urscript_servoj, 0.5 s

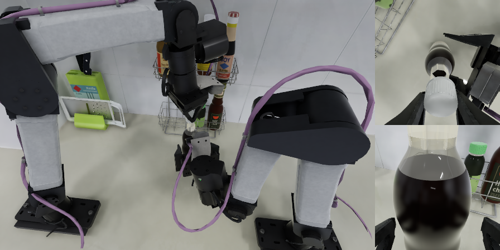R joints 77 110 19 75 57 11, 211 -27 97, 94 32 -15, 33 -94 4, 80. L joints -57 108 111 -84 0 -3, 212 -12 225, 9 -14 -99, -81 -59 1, 28. Camera -170 -30 548, 72 4 -69, 9 -100 4
servoj([1.3437, 1.9190, 0.3243, 1.3164, 0.9942, 0.2005]) # right
rq_move(28) # right
servoj([-0.9872, 1.8933, 1.9442, -1.4585, 0.0019, -0.0500]) # left
rq_move(175) # left

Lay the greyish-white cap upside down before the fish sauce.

servoj([1.4833, 1.1385, 0.2063, 0.6336, 0.8863, 0.5104]) # right
rq_move(43) # right
servoj([-0.9801, 1.2754, 1.2015, -0.6457, 0.0575, -0.0045]) # left
rq_move(225) # left
